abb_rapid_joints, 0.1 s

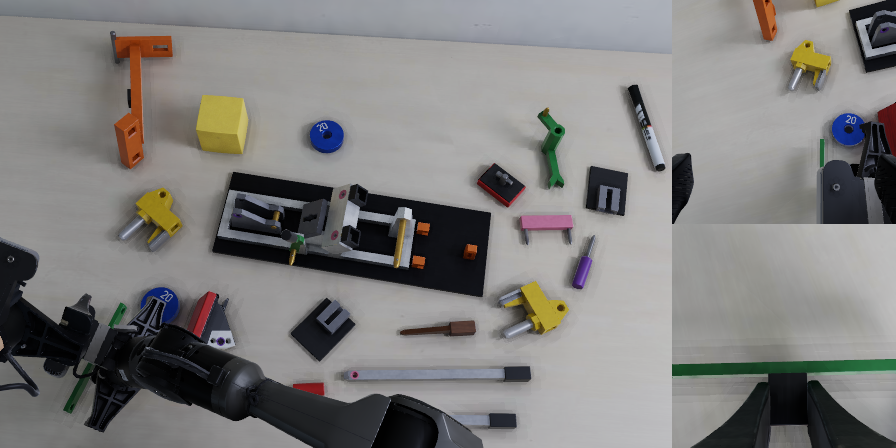R joints 72 143 -117 5 33 -6, 187 291 36, 15 56 -82, 96 -27 -1, 20. L joints 6 43 -45 -3 57 24, 205 310 256, 65 3 -76, -21 -95 -21, 100. Camera -1 -14 951, 40 4 -91, 10 -99 0
T_ROB_R: MoveAbsJ [71.7,143.4,-116.8,5.2,33.3,-6.1], vmax, fine, tool0;
T_ROB_R: g_MoveTo 19.5;
T_ROB_L: MoveAbsJ [6.0,43.4,-45.0,-3.3,57.1,24.1], vmax, fine, tool0;
T_ROB_L: g_MoveTo 100.0;

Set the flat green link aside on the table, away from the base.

T_ROB_R: MoveAbsJ [71.8,143.1,-116.4,5.2,32.9,-6.7], vmax, fine, tool0;
T_ROB_R: g_MoveTo 0.0;
